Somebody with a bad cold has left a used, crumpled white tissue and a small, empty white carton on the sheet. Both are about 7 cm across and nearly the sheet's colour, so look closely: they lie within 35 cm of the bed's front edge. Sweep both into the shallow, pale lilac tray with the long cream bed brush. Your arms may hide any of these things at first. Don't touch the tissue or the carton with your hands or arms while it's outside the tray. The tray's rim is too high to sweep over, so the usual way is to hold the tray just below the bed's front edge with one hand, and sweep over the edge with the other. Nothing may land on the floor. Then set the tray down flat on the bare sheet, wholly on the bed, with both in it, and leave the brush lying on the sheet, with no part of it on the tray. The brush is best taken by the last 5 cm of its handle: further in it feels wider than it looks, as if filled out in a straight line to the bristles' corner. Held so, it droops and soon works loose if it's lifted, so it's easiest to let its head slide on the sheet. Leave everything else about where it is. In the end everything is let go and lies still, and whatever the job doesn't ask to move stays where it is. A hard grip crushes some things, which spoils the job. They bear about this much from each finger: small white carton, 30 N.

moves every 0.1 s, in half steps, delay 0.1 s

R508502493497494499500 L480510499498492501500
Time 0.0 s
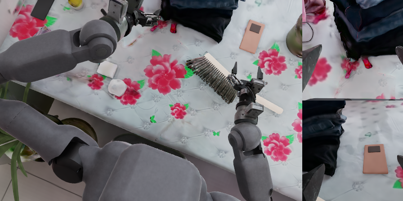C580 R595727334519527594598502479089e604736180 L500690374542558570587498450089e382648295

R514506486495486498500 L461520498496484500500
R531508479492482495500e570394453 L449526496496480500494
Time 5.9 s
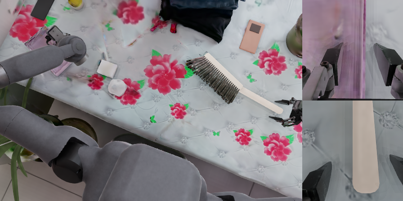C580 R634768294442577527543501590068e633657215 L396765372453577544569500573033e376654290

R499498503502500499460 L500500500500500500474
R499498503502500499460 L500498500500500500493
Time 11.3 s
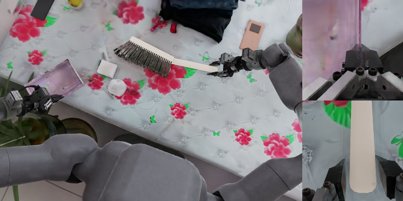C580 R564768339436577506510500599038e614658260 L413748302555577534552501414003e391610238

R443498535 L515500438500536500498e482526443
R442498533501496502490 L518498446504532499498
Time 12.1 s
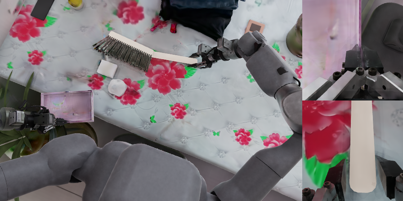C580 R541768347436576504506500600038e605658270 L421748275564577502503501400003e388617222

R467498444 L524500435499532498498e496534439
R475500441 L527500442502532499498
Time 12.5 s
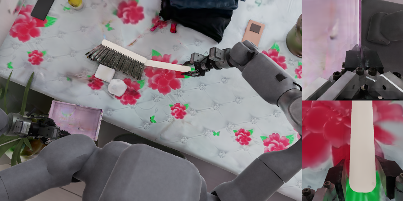C580 R535768337436577504505499600038e608654267 L425748262562577487479501402003e388622214

R477498440 L524526446499528498498e478558455
R477500442 L521546470501518497498
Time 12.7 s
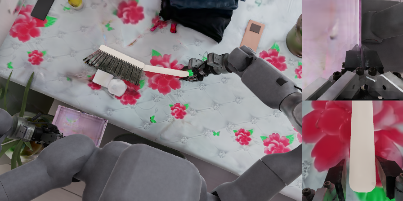C580 R533768332436576503504500600038e609652264 L427750255561577480468500405003e386626210

R477500440 L514558486501510497498
R477500440 L509564496
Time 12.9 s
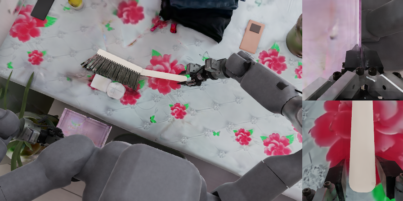C580 R530768326436576503504500600038e610651262 L428756252559577477462501407003e383632208

R478500444 L504562500e464564506
R487500462 L501538502e479546495
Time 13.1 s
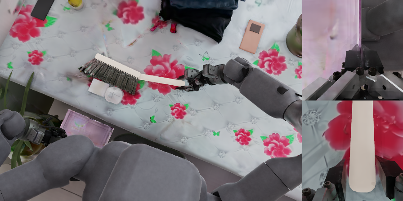C580 R528768321436576503504500600038e612649260 L429762252559577476461501408003e379637209

R489500468 L501532502
R489500472 L499536503
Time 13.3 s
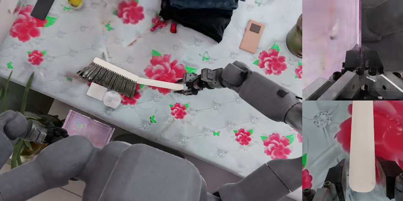C580 R527768318435576502503500600038e612649259 L429765252560576476462501408003e377641209

R488500468 L501534502
R492500473 L499528503
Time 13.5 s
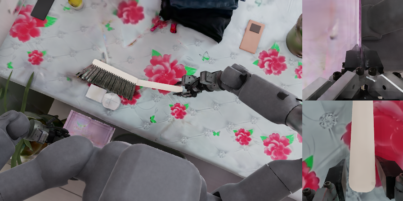C580 R526768315436576502504500600038e613648258 L429770253560576476462501408003e375645210

R495500483 L500516500
R497500486 L500514500
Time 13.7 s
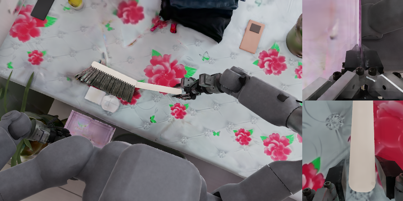C580 R525768313435576502504500600038e613648257 L429772253560576476462501408003e374647211

R495500487 L498516501e495522493
R496502484 L498516501e495524493
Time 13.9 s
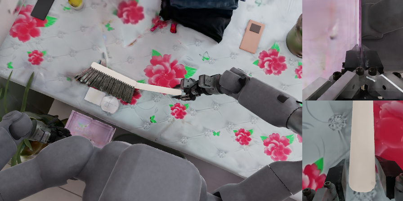C580 R525768312435576502504500600038e614647257 L429773253560576476462501408003e373648212

R496502484 L498514501
R497500486 L500514500
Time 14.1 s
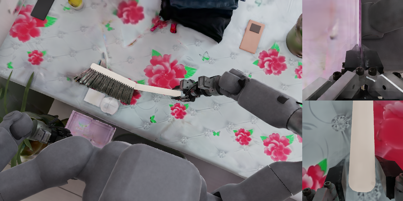C580 R524768310435576502504500600038e614647256 L429775253560576476462501408003e372650211

R495500487 L500514500
R496500491 L498510501
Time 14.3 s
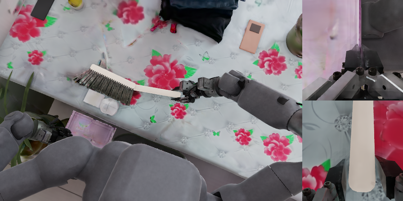C580 R524768309435576502504500600038e614647256 L430776253560576476462501408003e372651211

R500502494 L498504501
hold
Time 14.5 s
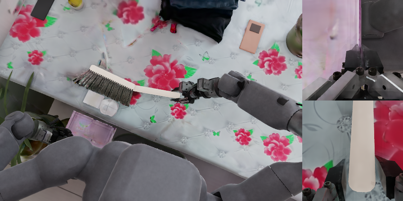C580 R523768309435576502504500600038e614647256 L429777253560576476462501408003e372652212

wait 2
R495502481500498500490
R488502464
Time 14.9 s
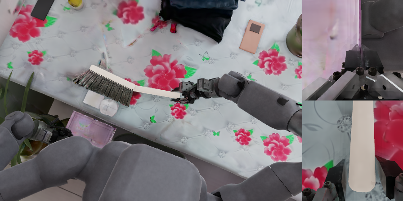C580 R523768309435576502504500600038e614647256 L429777253560576476462501408003e372652212

R480500450
R480498448
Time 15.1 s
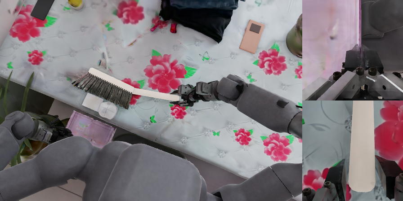C580 R522768305436576502503500600038e615646255 L429777253560576476462501408003e372652212

R479498446
R479500446
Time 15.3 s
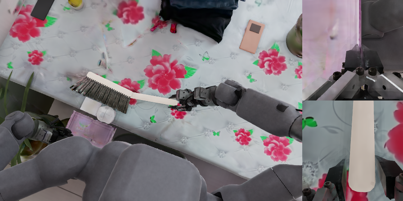C580 R520768300436576502503500600038e616646253 L429777253560576476462501408003e372652212

R479500446
R480498448500496500490
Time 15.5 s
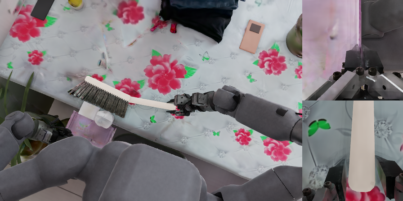C580 R518768296436576502503500600038e616646252 L429777253560576476462501408003e372652212

R487498466
R489498472
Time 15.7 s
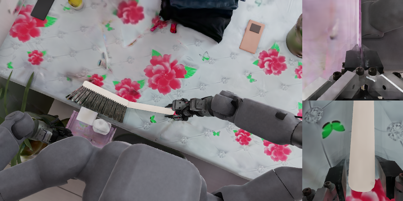C580 R516768290436577501502500600038e617645251 L429777253560576476462501408003e372652212

R490500474
R488500468
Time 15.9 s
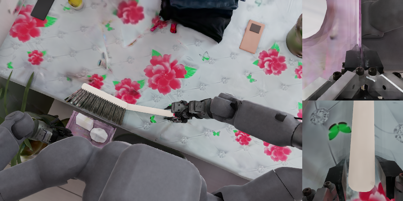C580 R515768288436577502502499600037e617645250 L429777253560576476462501408003e372652212

R491500476
R493498481
